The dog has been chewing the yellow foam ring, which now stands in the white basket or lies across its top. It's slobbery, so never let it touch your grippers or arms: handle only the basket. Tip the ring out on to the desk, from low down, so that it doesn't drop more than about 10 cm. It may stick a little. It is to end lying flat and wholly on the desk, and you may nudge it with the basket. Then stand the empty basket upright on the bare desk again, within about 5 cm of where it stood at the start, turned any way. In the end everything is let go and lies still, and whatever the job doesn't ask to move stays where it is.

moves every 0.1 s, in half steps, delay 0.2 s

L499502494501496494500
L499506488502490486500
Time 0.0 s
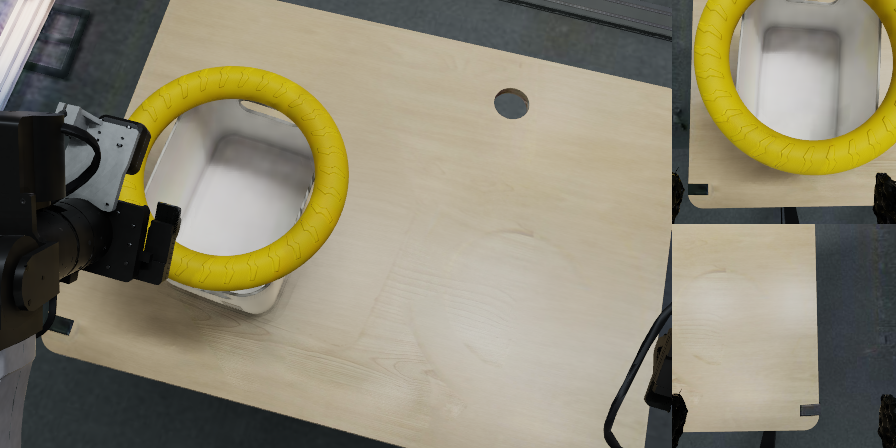C572 R581663270513587547596501472094 L447663307516587547596498471094

L498510478503482473500
L499504472510474463500
L503498470513470456500
L509498473515470452500
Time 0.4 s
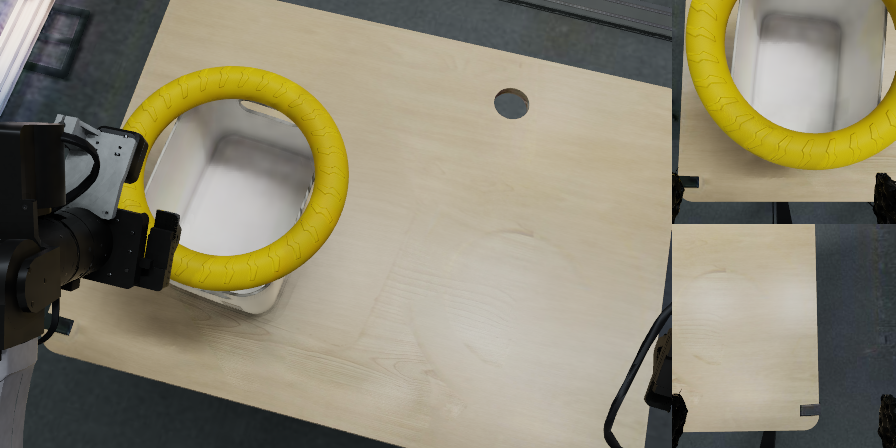C572 R581663270513587547596501472094 L446668303518587545597491478094

L512502479515472450500
L512506483515472450500
L516508484515472450500
L517506486517472450500
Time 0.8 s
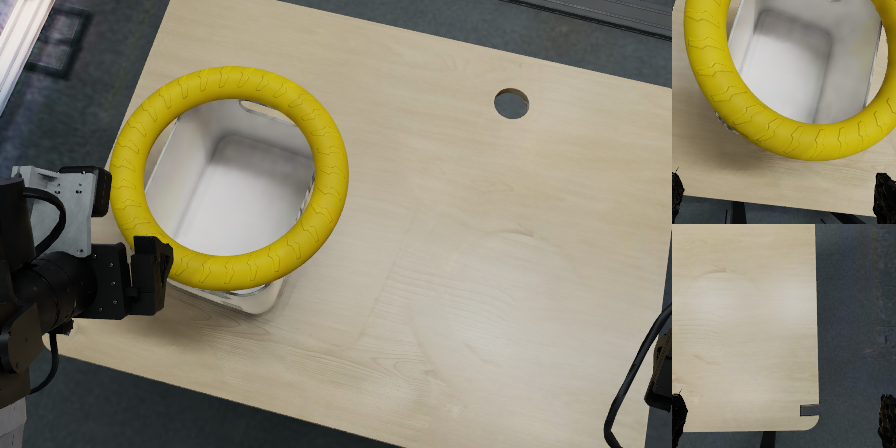C572 R581663270513587547596501472094 L445672297527582551596472494094

L517506488519472450500
L517508490519470450500
L517508492517472450500
L517506494517472450500
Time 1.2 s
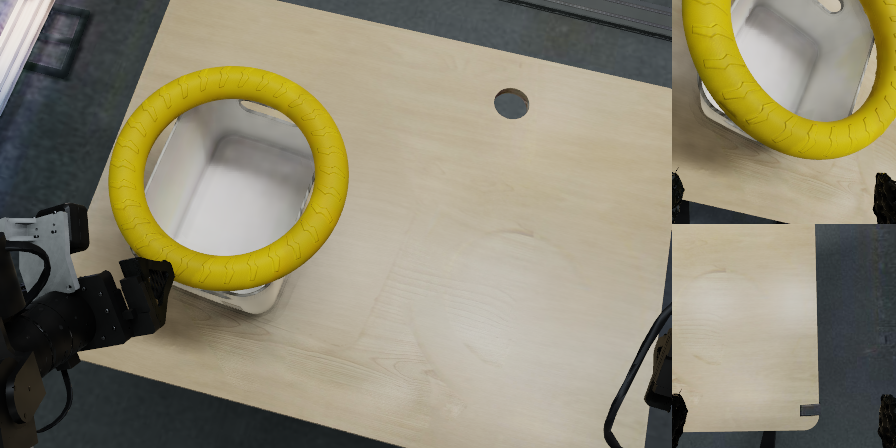C572 R581663270513587547596501472094 L445678293534573559588453508094

L516506498517472452500
L516508498517472452500
L516506500517472452500
L514506502517472452500
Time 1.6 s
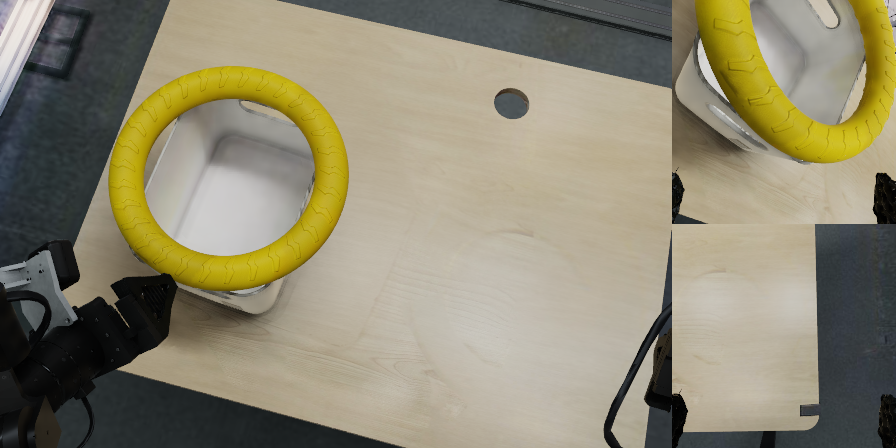C572 R581663270513587547596501472094 L447685290538564567574435520094

L515504506517472452500
L513504509517472452500
L511500513519470452500
L510502515517470452500
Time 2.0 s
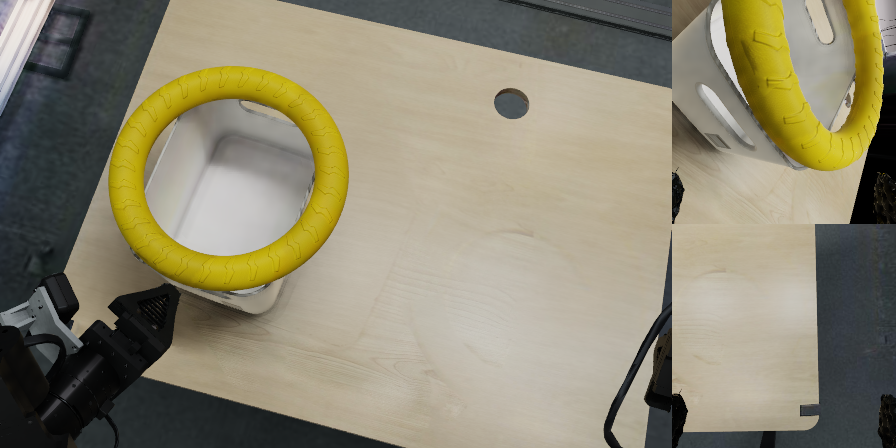C572 R581663270513587547596501472094 L449691288538553576555421528094

L510498517517470452500
L508494521517470456500
L502484520515476468500
L498480522513480476500
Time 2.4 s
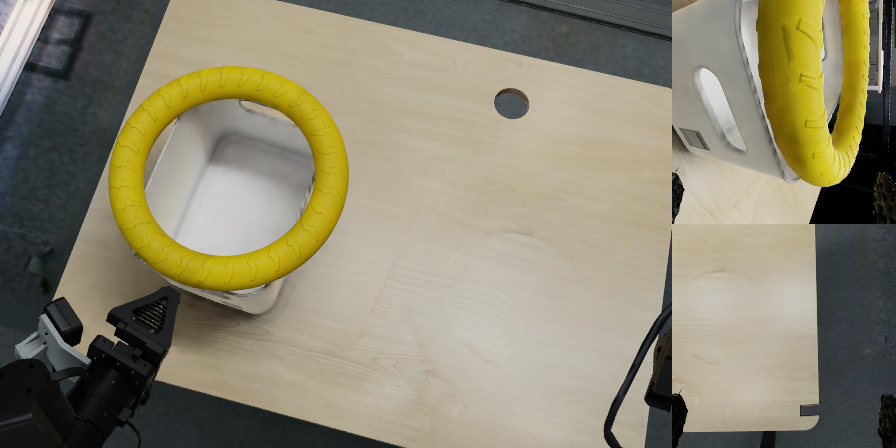C572 R581663270513587547596501472094 L451696289537542583531410531094

L495478525514482482500
L498484522514484484500
L498486522513486487500
L496484523515484486500
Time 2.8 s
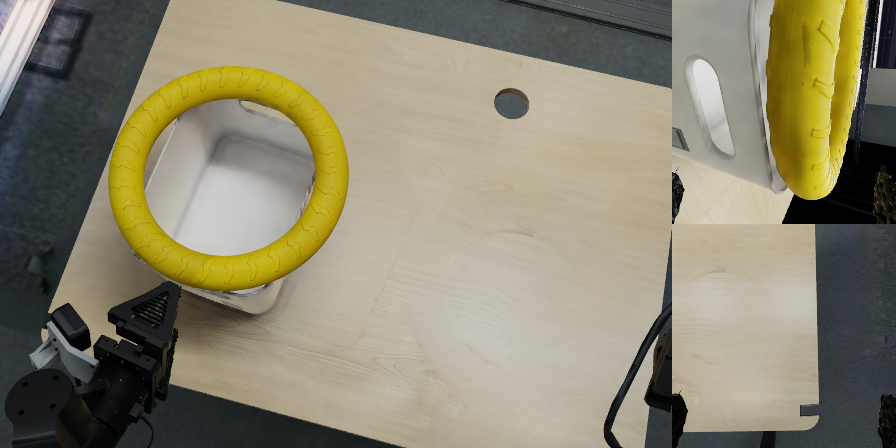C572 R581663270513587547596501472094 L452698290536538585519408533094

L496482523515486488500
L496480517515488492500
L493474513514490496500
L493470511514494498500
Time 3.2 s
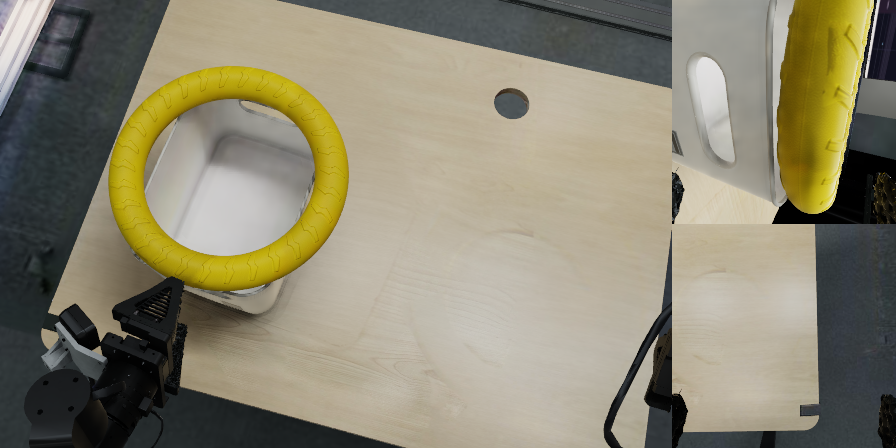C572 R581663270513587547596501472094 L453700292534536587512407534094

L495472509514496498500
L497474508514498498500
L497474506512498499500
L499480506510498499500
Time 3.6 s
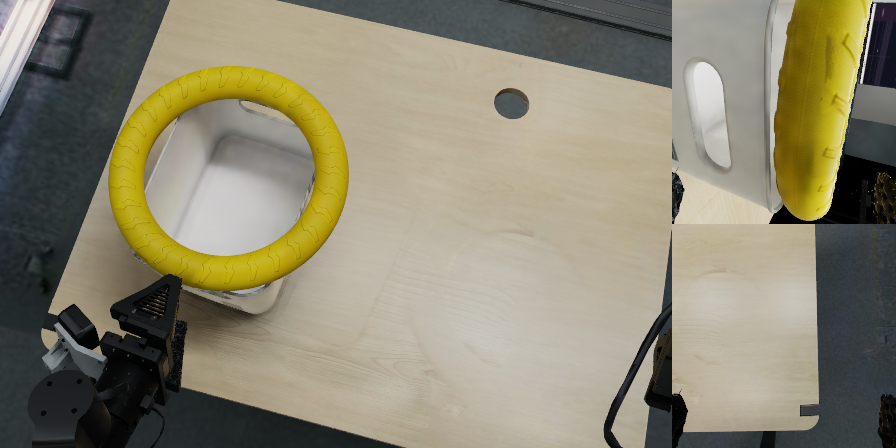C572 R581663270513587547596501472094 L453699293533534588511406532094

L498486504506500499500
L498492502
hold
hold
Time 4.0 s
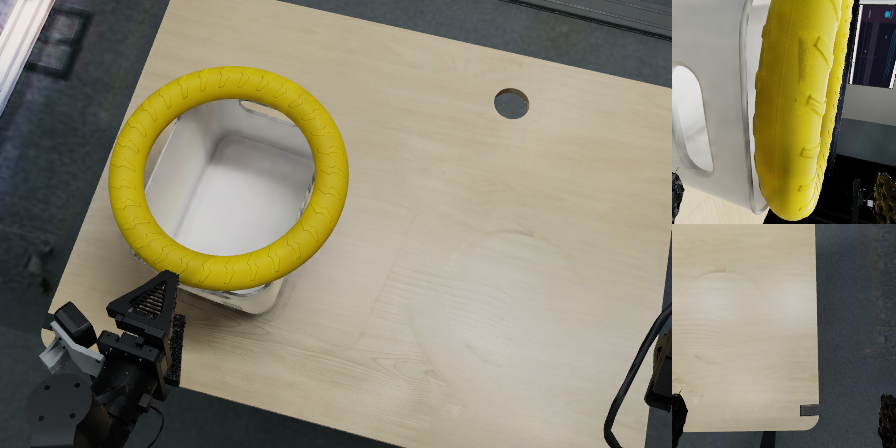C572 R581663270513587547596501472094 L452697294532530590510405528094

hold
hold
hold
hold
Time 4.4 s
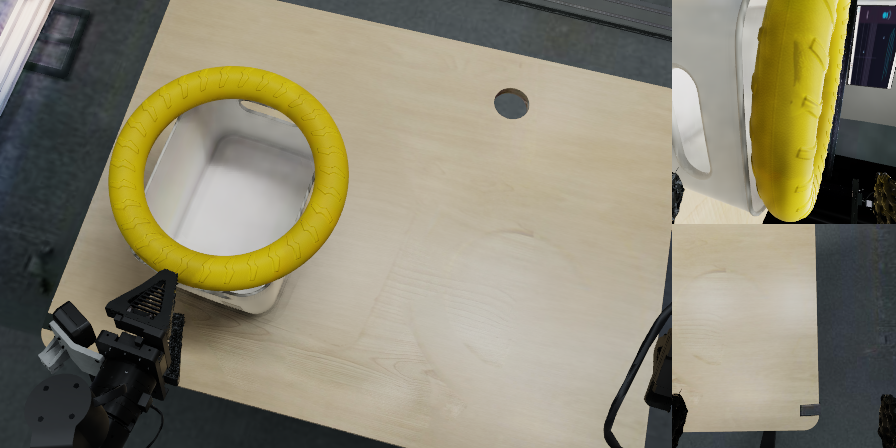C572 R581663270513587547596501472094 L452697294532530590510405528094

hold
L504510504
L507520507
L508522515
L508520521
L511512527
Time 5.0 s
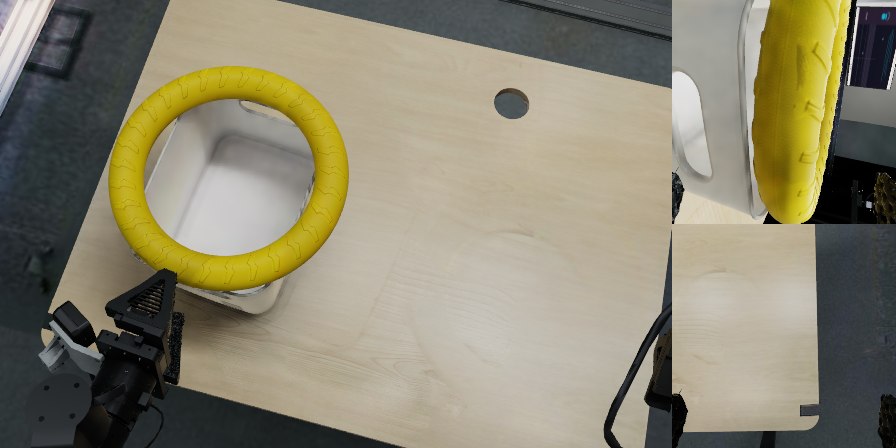C572 R581663270513587547596501472094 L452698294532530590510405528094

L509510529
L507510529
L506508532
L506506532
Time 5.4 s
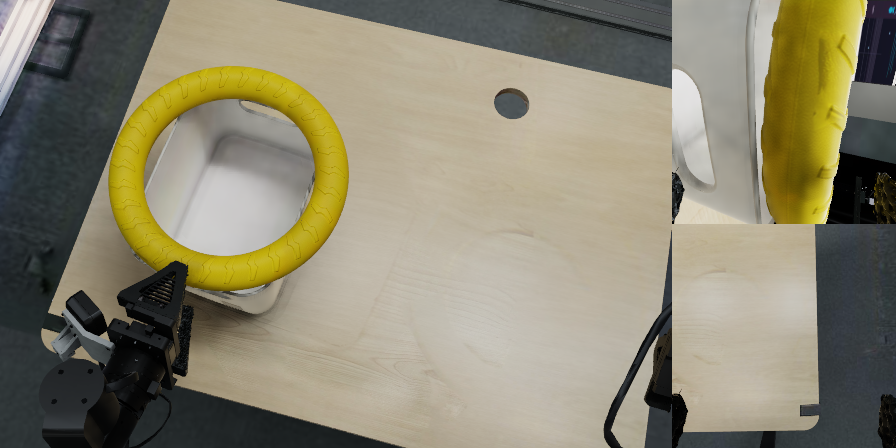C572 R581663270513587547596501472094 L454701298534531589511405529094

L506506532
L506506532
L508506533
L510506533
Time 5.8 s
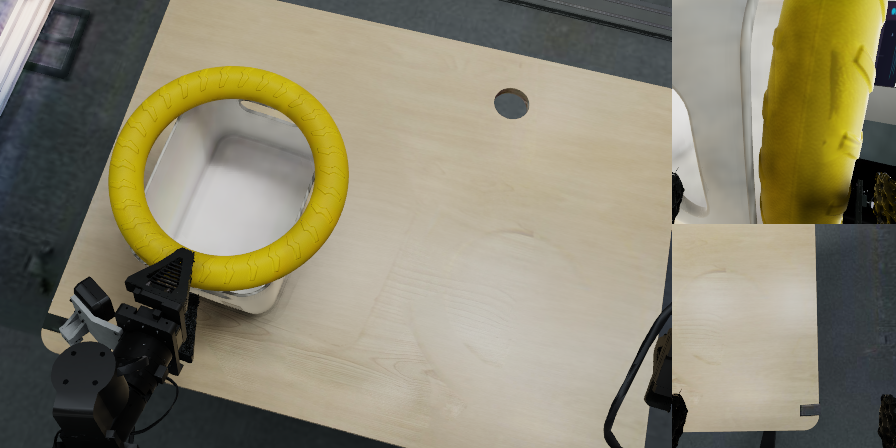C572 R581663270513587547596501472094 L456702302533532589510405530094

L510506533
L507504527
L507502523506498501500
L506500521
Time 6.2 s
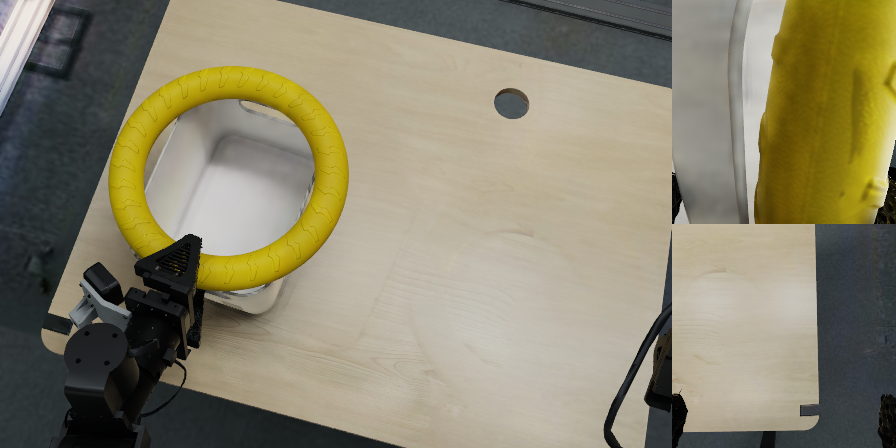C572 R581663270513587547596501472094 L457704306533532589511405530094

L506502519
L508506519
L508504515
L505500511
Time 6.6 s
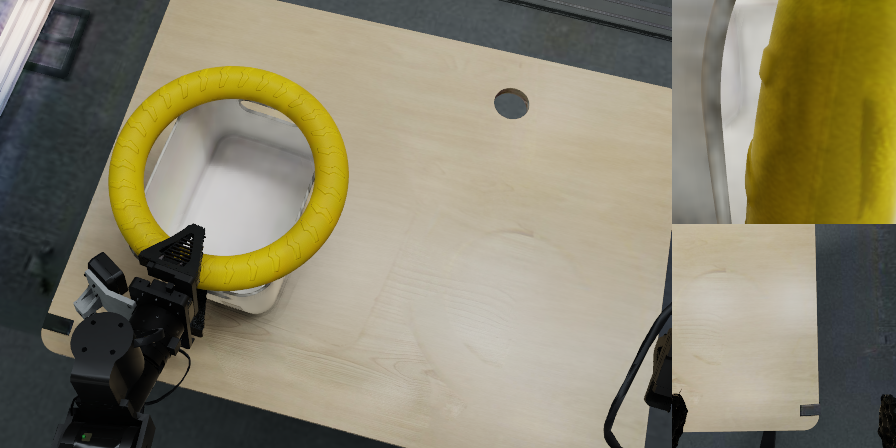C572 R581663270513587547596501472094 L458705309533531589511405529094

L503500506
L502498504
hold
L502502502
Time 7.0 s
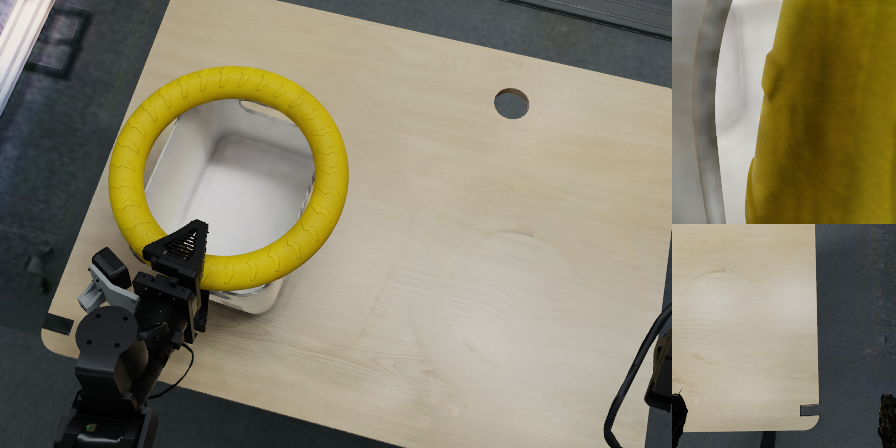C572 R581663270513587547596501472094 L458705310533531589511405529094

L502504502
L500504500
hold
hold
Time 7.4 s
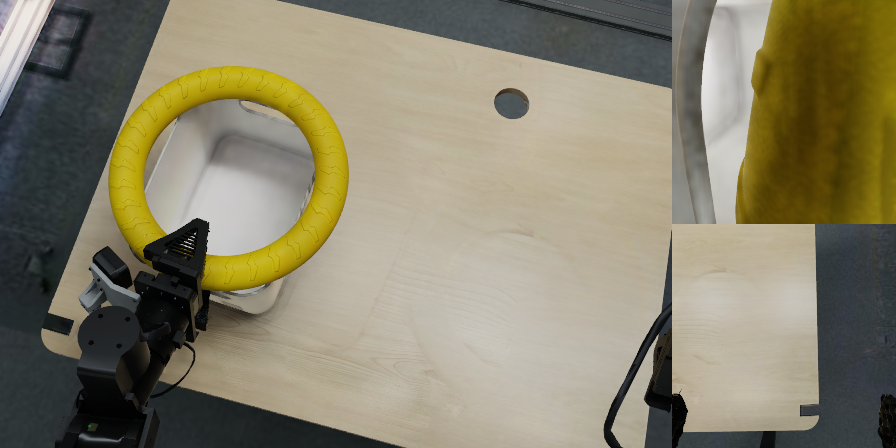C572 R581663270513587547596501472094 L458705311533531589511405529094

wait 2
L502490504
L505476506
L506454513
L506432521
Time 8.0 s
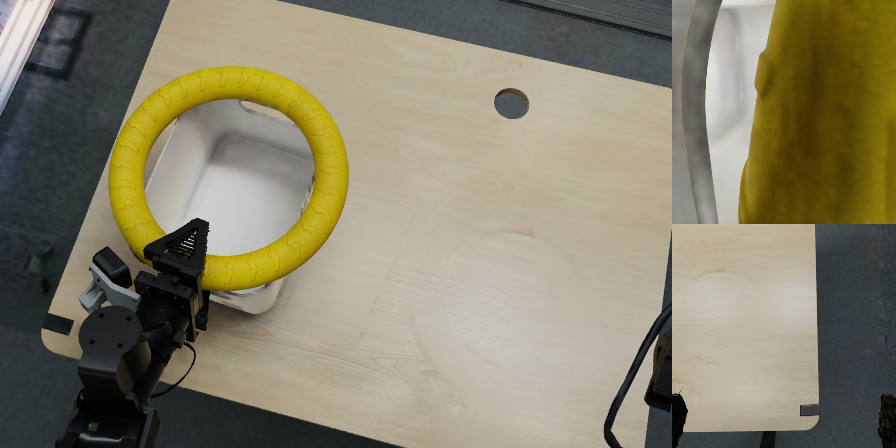C572 R581663270513587547596501472094 L458705311533531589511405529094

L509422531
L512416539
L513416545
L513418547
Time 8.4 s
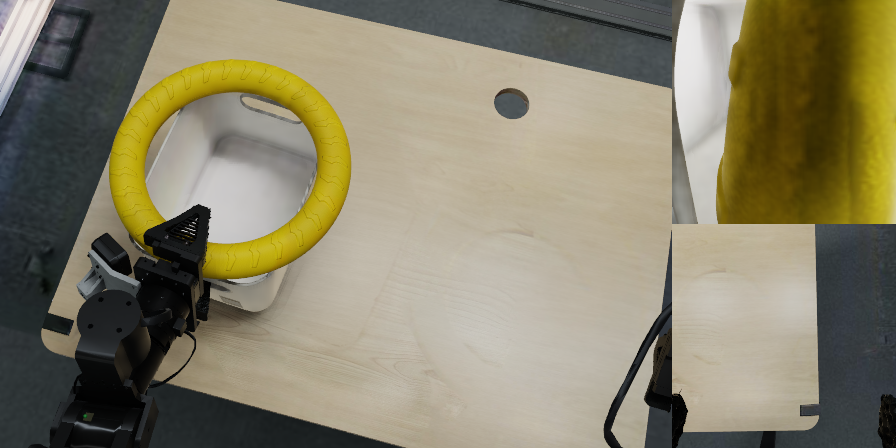C572 R581663270513587547596501472094 L460697314533532589511405530094

L513420549
L516420551502498500500
L516428555492498503500
L519434558483498506500
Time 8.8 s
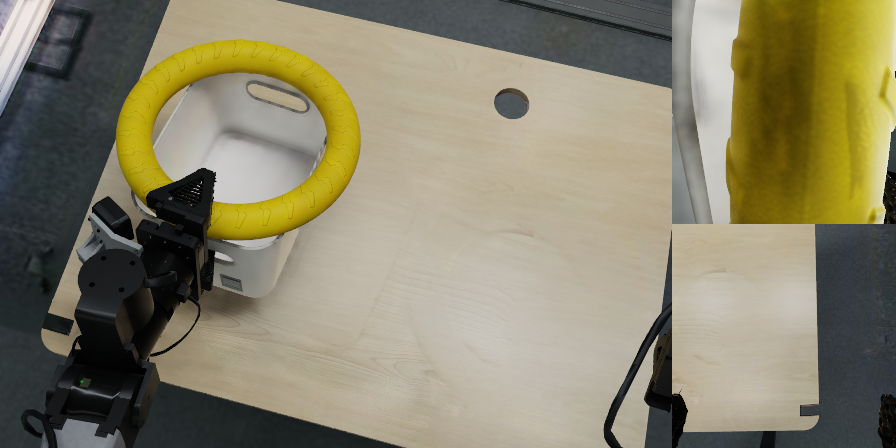C572 R581663270513587547596501472094 L463688322533533589512406531094

L517444559475498509500
L516458551473498511500
L507476529477498509500
L504486520479500508500
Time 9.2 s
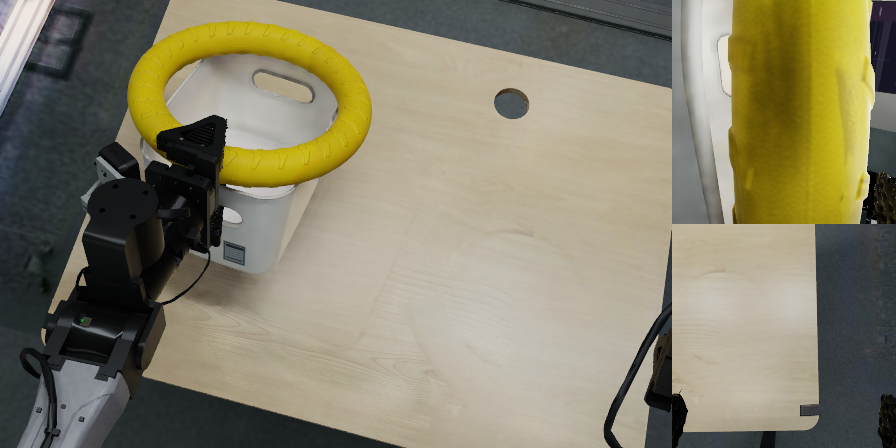C572 R581663270513587547596501472094 L466679332532541585514409539094

L504490518479500508500
L506486521481500508500
L504488514487500506500
L501492508487500506500
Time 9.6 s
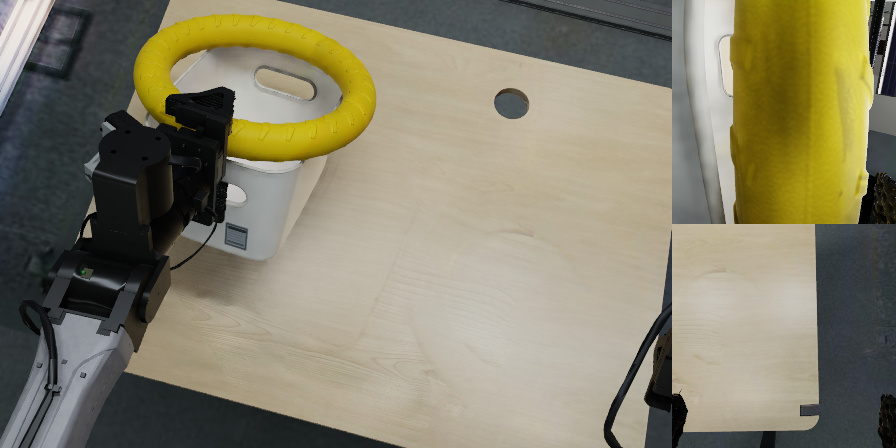C572 R581663270513587547596501472094 L468677337530550581517413547094

L501492506487500506500
L503488512489500505500
L506488513489500505500
L503490512489500505500
